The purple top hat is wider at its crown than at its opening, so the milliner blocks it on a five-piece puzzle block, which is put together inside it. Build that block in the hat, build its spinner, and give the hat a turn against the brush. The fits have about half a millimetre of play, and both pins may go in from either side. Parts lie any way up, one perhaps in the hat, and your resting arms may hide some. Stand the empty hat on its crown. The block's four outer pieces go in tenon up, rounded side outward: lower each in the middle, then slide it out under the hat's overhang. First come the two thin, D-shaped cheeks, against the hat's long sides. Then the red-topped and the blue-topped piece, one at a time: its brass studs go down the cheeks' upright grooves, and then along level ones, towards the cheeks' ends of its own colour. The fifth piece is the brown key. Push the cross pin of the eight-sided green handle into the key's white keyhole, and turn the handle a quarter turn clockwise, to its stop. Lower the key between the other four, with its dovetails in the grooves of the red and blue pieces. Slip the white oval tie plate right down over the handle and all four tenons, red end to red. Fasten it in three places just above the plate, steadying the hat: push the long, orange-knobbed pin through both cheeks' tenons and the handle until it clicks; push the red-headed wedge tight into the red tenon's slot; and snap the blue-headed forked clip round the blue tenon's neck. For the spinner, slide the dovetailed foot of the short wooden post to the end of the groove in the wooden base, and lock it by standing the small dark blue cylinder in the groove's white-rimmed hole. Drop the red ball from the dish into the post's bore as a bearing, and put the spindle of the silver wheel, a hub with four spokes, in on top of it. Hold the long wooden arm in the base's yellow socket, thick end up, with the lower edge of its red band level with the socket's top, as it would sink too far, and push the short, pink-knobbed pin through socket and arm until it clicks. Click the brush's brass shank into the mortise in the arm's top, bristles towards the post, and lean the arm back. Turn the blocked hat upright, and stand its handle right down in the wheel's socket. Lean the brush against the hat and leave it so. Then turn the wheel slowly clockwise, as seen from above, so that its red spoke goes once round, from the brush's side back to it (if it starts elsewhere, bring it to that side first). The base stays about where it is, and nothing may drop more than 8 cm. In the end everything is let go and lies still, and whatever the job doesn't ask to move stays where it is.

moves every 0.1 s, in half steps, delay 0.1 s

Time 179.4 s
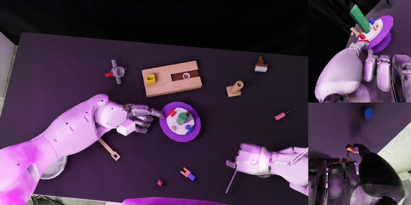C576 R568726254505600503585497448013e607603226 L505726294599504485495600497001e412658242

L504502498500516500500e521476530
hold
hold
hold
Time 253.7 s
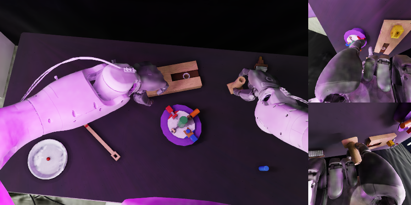C576 R571722321468594515449496414024e582614246 L497702306508599486563506577025e416618254

R415522570500510500490e456554523
R397526572500516502490e446566522
R403526555498516502490e450564518
R433520529498512504490e465544510
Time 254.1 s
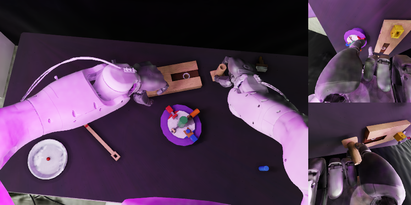C576 R554726335470594518441497420024e575623249 L497702306508599486564506577025e416618254

R473508509e486516503
R494502501
hold
hold
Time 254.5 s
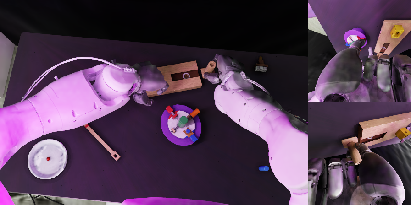C576 R548727337469593519438496422024e571628250 L497702306508599486564506577025e417618254

hold
L505504506500494498500e502502502
L515512523501480490500e509506505
L521524542502460480500e517512510
L514534557501444476500e521518512
L497542567500432478500e526522513
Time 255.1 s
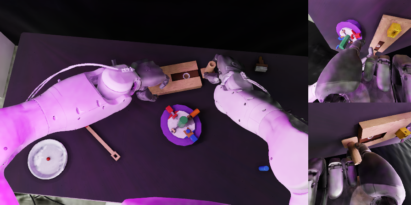C576 R548727337469593519438496422024e571628250 L500706312522597490545499589025e419620256

L479546567498426482500e528522513
L464546556499430488500e525520511
L460542541499442492500e521516508
L472528521498464496500e513512505
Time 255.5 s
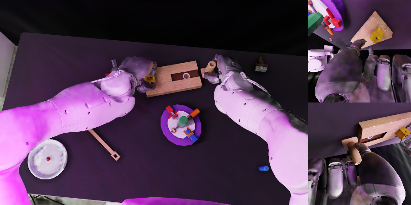C576 R548727337469593519438496422024e571628250 L494716326535593507489497599025e424624258

L489512507498486498500e504504502
hold
hold
hold
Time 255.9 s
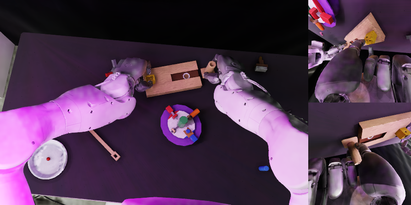C576 R548727337469593519438496422024e571628250 L492717327536593508483498599025e425625259

hold
L500500500500500500511
L498500502500500500511
L498506502500500500507
L500510500
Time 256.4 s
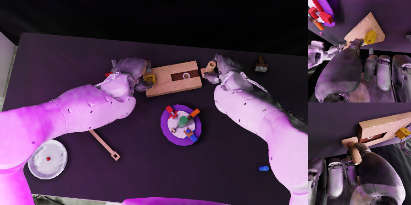C576 R548727337469593519438496422024e571628250 L492718327536593508483498599035e426625259

L502510500e515496504
L502510502e517494506
L504508502
L502508500
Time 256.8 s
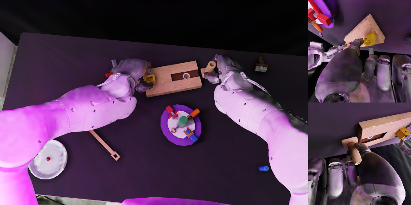C576 R548727337469593519438496422024e571628250 L492720327536593508483498599035e427625259

L500506500
L500506500
L500506500
L502506502e513496505
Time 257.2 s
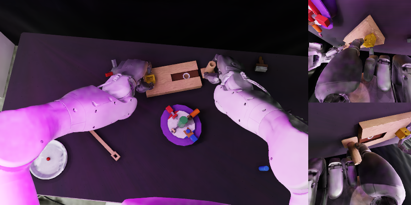C576 R548727337469593519438496422024e571628250 L493721327536593508483498599035e428626260

L502508502e515494504
L502504502
L500506500
L500508500
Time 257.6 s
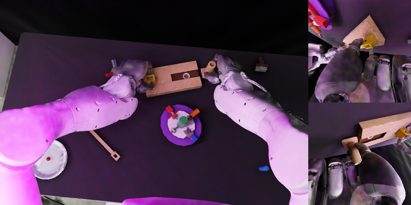C576 R548727337469593519438496422024e571628250 L493722327536593508483498599035e430626260

L500508500
L502506500
L502506500
L500504500500500500463
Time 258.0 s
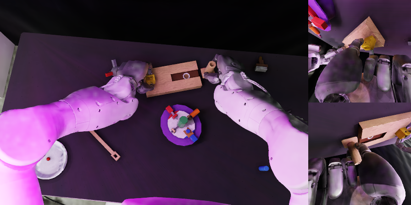C576 R548727337469593519438496422024e571628250 L493724327536593508483498599035e431627260

L500500500500500500463e508494503
L500500500500500500482e508492503
L500500502500500500482
L500500502500500500482
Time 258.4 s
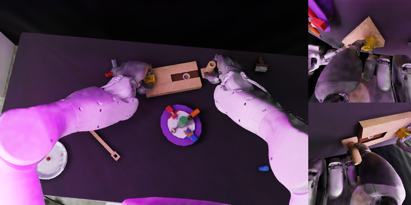C576 R548727337469593519438496422024e571628250 L493724327536593508483498599022e432626261

hold
hold
hold
hold
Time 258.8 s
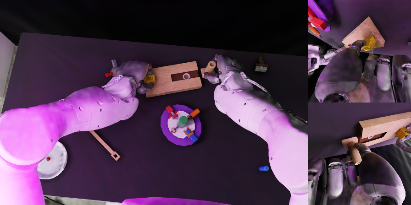C576 R548727337469593519438496422024e571628250 L493724327535593508483498599022e432626261

R496500498
R494500499498500498490
R494500499
R494500499
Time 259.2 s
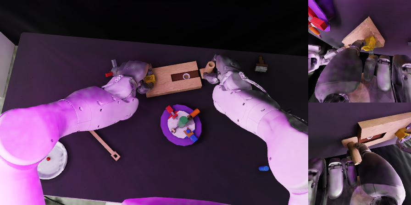C576 R547728337470593518438495422024e571627250 L493724327536593508483498599022e432626261

R494500499
R494500499
hold
R496500498e512506497
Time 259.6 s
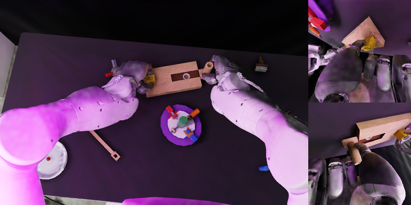C576 R546728336470594518438495422024e570628251 L493724327536593508483498599022e432626261

R494500499e512506497
hold
R496500498
R494500499
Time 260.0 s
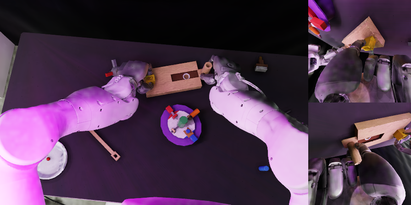C576 R545728336470594519437495422024e571628250 L493724327536593508483498599022e432626261

R496500498
R494500499
R492500499
R494500499
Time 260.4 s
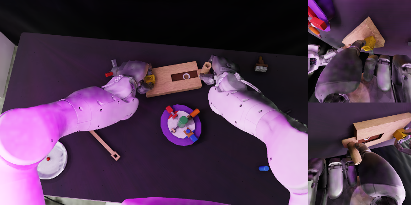C576 R544728336470594519437495422024e571628250 L493724327536593508483498599022e432626261

hold
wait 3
R496502498
R494502499
R492500499
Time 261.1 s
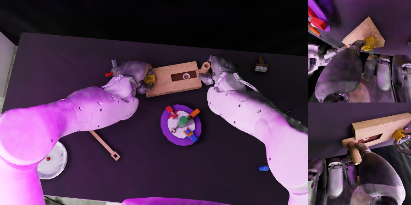C576 R543728336470594519438495422024e570628250 L493724327536593508483498599022e432626261

R492500497
R490500497
R492502499
R490502499
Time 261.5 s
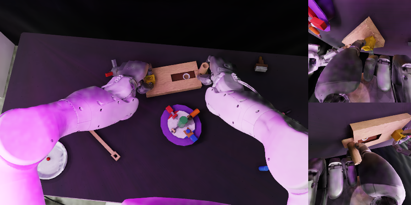C576 R542728336470594519438496422024e570628251 L493724327536593508483498599022e432626261

R492500497
R490500497
R492502499e506506499
R492502499e508506499
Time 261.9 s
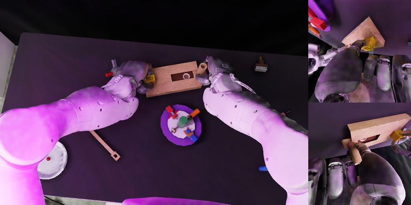C576 R540728336470594519438496422024e569628251 L493724327536593508483498599022e432626261

R494500499
R494500499
R496502498
hold
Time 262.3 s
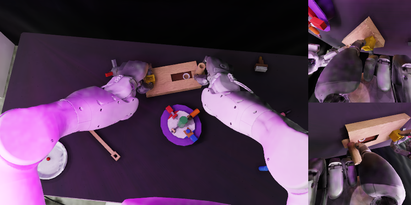C576 R539727335470594518438495422024e570629251 L493724327536593508483498599022e432626261

hold
R500500500500500500517
R500500500500500500517
R500500500500500500515
hold
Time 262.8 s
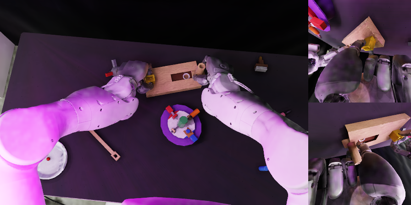C576 R539728335470594518438495422035e570629251 L493724327535593508483498599022e432626261

R506504495
R511510489
R513506487
R511502487
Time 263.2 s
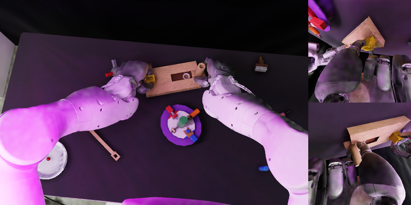C576 R540729334470594518438495422035e571628250 L493724327535593508483498599022e432626261

R509498489
R509498487
R495498490
R481498496
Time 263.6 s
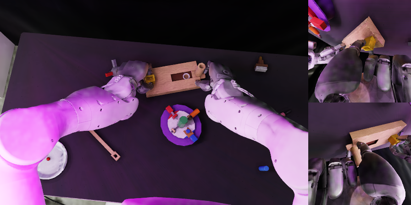C576 R542729331470594518438495422035e572627250 L493724327535593508483498599022e432626261

R474498497
R474498497
R473500495
R473500495
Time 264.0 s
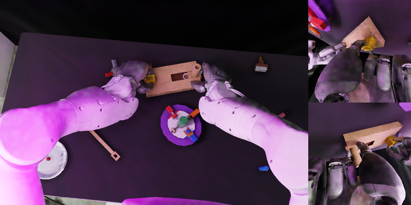C576 R537729330470594518438495422035e570627251 L493724327535593508483498599022e432626261

R474498497
R475498497
R486500498
R486500498
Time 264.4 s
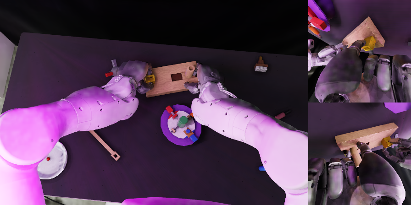C576 R532729329470594518438495422035e567627251 L493724327535593508483498599022e432626261

R484500498
R484500498
R486498498
R486498498
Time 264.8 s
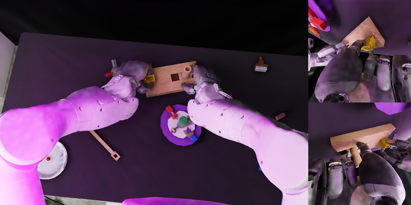C576 R528729328470594518438495422035e566627251 L493724327535593508483498599022e432626261

R486498500
R488500499
R490500499
R490500499
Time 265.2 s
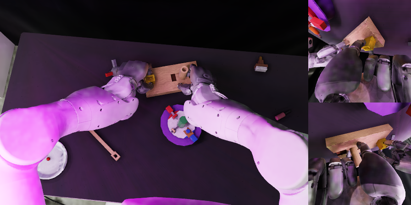C576 R526729328470594518438495422035e564627251 L493724327535593508483498599022e432626261

R490498499
R492498499
R492500499
R492500499
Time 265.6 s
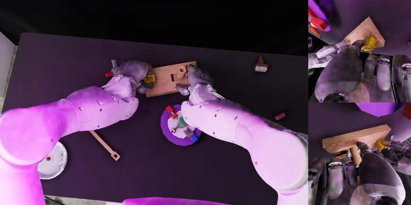C576 R524729327470594518438495422035e563627252 L493724327535593508483498599022e432626261

R494500501
R496498500
R494498499
R492500499
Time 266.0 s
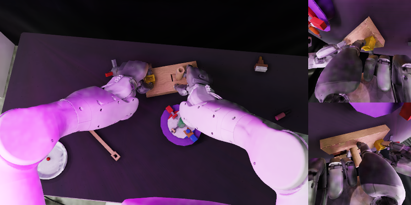C576 R523729327470594518438495422035e562627252 L493724327535593508483498599022e432626261

R492500501
R494500499
R494498499
R492498499
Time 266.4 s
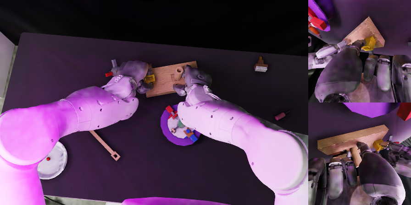C576 R522729327470594519437496422035e562627252 L493724327535593508483498599022e432626261

R492500499
R492500499
R492500499
R494500499
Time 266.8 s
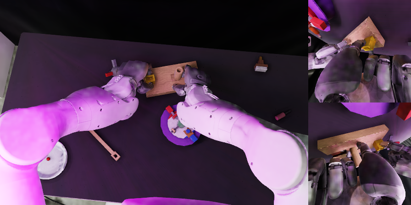C576 R521729327471594519437496423035e562627252 L493724327535593508483498599022e432626261

R494498499
R494498499
R494500499
R494500499
R494500499
R494500499
R494500499
R494498499
R494498499
R494500499
R500500500
R506500501
R510500503
R514500502500502498500
R512500503
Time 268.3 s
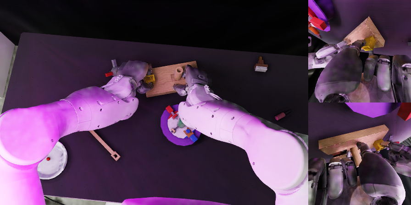C576 R522729327470594518437495422035e562627252 L493724327535593508483498599022e432626261

R510488503
R512476503
R515472504
R513478505
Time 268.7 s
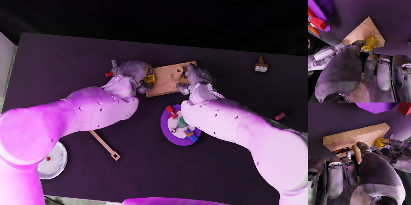C576 R525726327471594518437496423036e564625251 L493724327535593508483498599022e432626261

R506488503
R502496500
hold
hold
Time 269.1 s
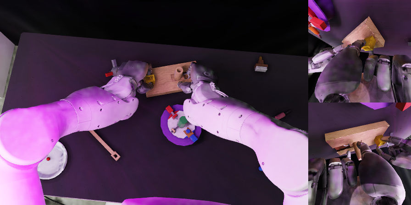C576 R526724328471594518437496422036e565623251 L493724327535593508483498599022e432626261

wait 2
L500500500500500500516
L500500500500500500516
L500500500500500500514
hold
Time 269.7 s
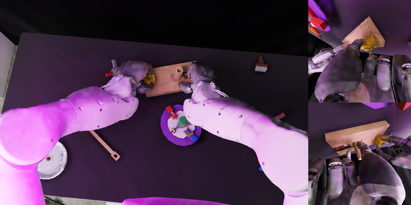C576 R526724328471594519437496423036e565622251 L493724327536593508483498599030e432626261

hold
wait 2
L498488498
L496476498
L494476501
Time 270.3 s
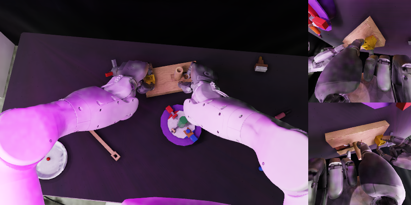C576 R526724328471594519437496423036e565622251 L493722327536593508483498599031e431625261

L494476501
L494474501
L494472501
L494472499
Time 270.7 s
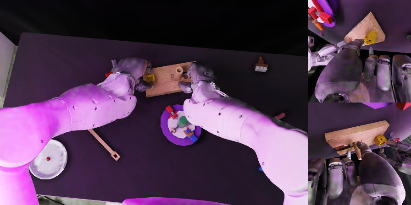C576 R526724328471594519437496423036e565622251 L492717327536593508483498599031e429621260

L494474499e500470498
L496486500e506480499
L500496502
hold
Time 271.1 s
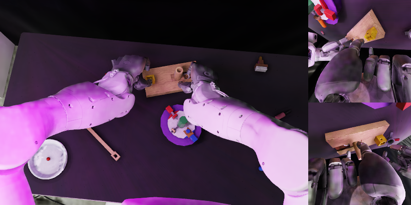C576 R526724328471594519437496423036e565622251 L491713327536593508483498599031e429617259

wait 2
R506498503502498500500e504500500
R521492508506492495500e512494499
R542484514511484491500e524486495
R562476517517476486500e533480492
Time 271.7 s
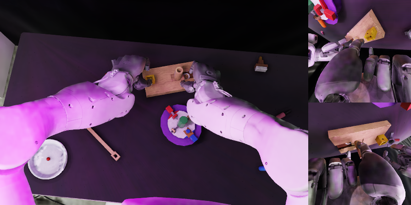C576 R529723329472594520440500420036e567621251 L491713327536593508483498599031e429617259

R578472514518470482500e543476489
R587472503516464480500e551472484
R595474488514460476500e556468480
R597480469512456477500e560468475
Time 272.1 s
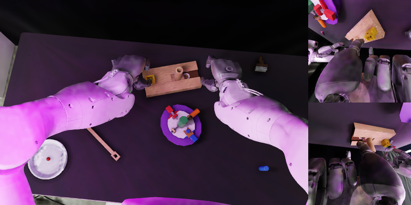C576 R549716330481595526467519408036e578615247 L491713327536593508483498599031e429617259

R599486449508450477500e565466469
R600496425500448478500e566468463
R596504401494450479500e566468457
R588512380490450483500e563472453
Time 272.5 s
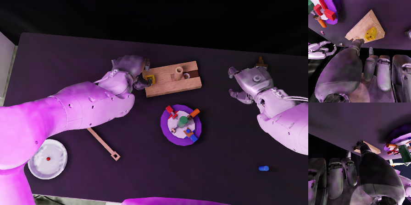C576 R567715317487597522503523403036e590609241 L491713327536593508483498599031e429617259

R578516363485448488500e561476451
R567518354481452490500e555480450
R556518347479454494500e551484448
R544516350480458498500e545490451
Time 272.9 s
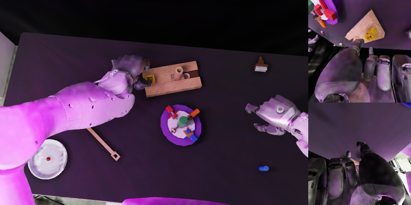C576 R583718287490599506541509409036e602604231 L491713327536593508483498599031e429617259

R535514359480462500500e539492454
R525510375482468502500e532496460
R517506396486474503500e525498467
R512504424490480503500e518500476
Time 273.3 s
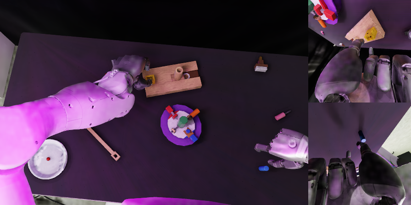C576 R590721255490599488566497425036e610602221 L491713327536593508483498599031e429617259

R505502457494488501500e511500487
R502502484e504500496
R502502496
hold
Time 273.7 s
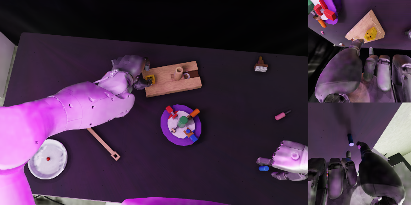C576 R590722250490598485570496428036e612602219 L491713327536593508483498599031e429617259

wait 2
R500512498500498500493
R500524498500494500493
R498518500e519524486
R498514500e524522477
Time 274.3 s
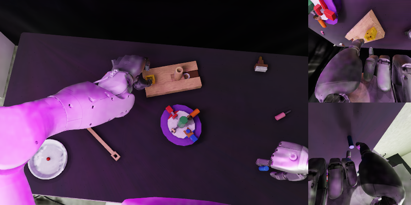C576 R590725250491598485571496430031e613605220 L491713327536593508483498599031e429617259

R500518498
R500516498
R500510500
R500506500e512512485
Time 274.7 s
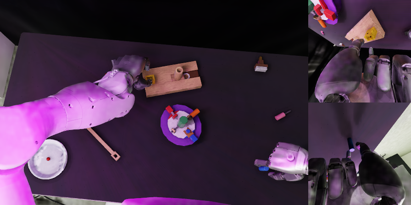C576 R590728250491598484572496430031e615608218 L491713327536593508483498599031e429617259

R498506500e514512482
R500504500500500500470
R500500500500500500470
R500500500500500500491
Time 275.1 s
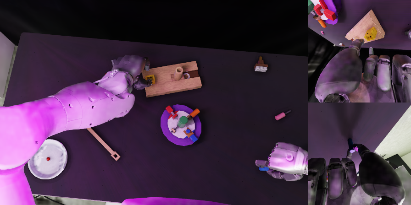C576 R590728250491598485572496430012e617610216 L491713327536593508483498599031e429617259

R500500500500500500491
R500500500500500500491
R500492500
R500484500
R500478500
R500474500
